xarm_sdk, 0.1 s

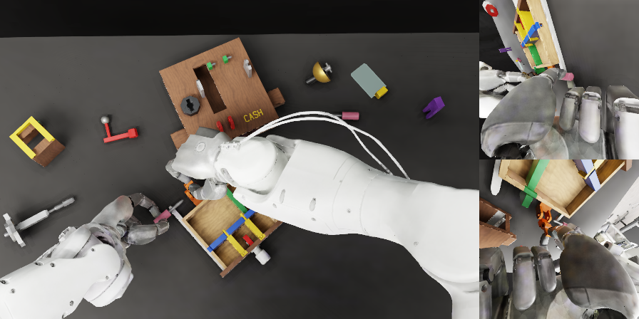R 446 67 68, -15 20 -97, -85 -52 2, 3, tips -43 -86 189, -40 -95 188, -23 -75 100, -5 -78 94, 15 -85 83. L 399 123 26, -5 -64 -76, 65 56 -51, 12, tips -38 87 191, -38 106 191, -17 77 102, 2 78 96, 21 80 84. Camera 260 -6 1026, 23 -3 -97, -11 -99 0
right.set_servo_cartesian([446.5, 66.6, 68.0, 178.7, 14.4, -58.9])
right.set_gripper_position(28)
right.move_thumb(-43.2, -85.5, 189.1)
right.move_index(-40.3, -94.9, 187.8)
right.move_middle(-23.3, -75.0, 99.7)
right.move_ring(-4.6, -78.2, 94.3)
right.move_little(15.0, -85.1, 83.4)
left.set_servo_cartesian([398.9, 123.2, 25.7, -146.1, 22.9, 145.7])
left.set_gripper_position(101)
left.move_thumb(-37.8, 86.9, 191.3)
left.move_index(-37.7, 105.7, 191.2)
left.move_middle(-17.0, 76.6, 102.1)
left.move_ring(1.9, 78.5, 95.6)
left.move_little(21.4, 80.2, 84.4)

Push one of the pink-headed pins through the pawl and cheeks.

right.set_servo_cartesian([445.5, 66.3, 64.0, 178.7, 14.4, -58.9])
right.set_gripper_position(0)
right.move_thumb(-43.3, -85.3, 189.2)
right.move_index(-40.4, -95.1, 187.9)
left.set_servo_cartesian([399.0, 123.2, 25.9, -146.1, 22.9, 145.6])
left.set_gripper_position(0)
left.move_middle(-16.9, 76.5, 102.2)
left.move_little(21.4, 80.2, 84.3)
